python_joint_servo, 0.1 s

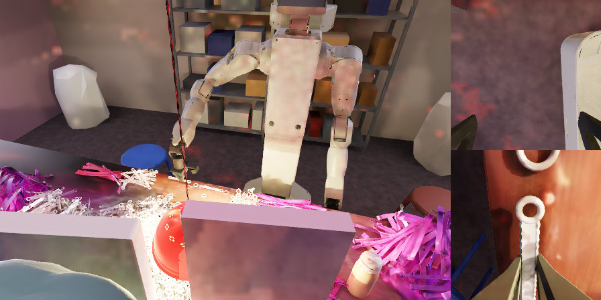R joints 40 -42 -14 105 46 -2 71, 242 -504 19, -1 1 -100, 100 -4 -1, 14. L joints -28 10 -2 -61 0 23 2, 116 333 -320, 18 8 -98, -12 -99 -10, 89. Torso joints -213. Base. Camera 1266 34 986, -79 -22 -57, -27 96 0
right.servo_j([0.691, -0.732, -0.240, 1.833, 0.794, -0.038, 1.238])
right.gripper.move(0.014)
left.servo_j([-0.482, 0.183, -0.038, -1.058, 0.006, 0.397, 0.039])
left.gripper.move(0.089)
torso.move(-0.213)
base.move(0.000, 0.000, 0.000)

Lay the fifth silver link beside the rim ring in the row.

right.servo_j([0.684, -0.724, -0.225, 1.834, 0.803, -0.050, 1.236])
right.gripper.move(0.000)
base.move(0.000, 0.000, 0.001)
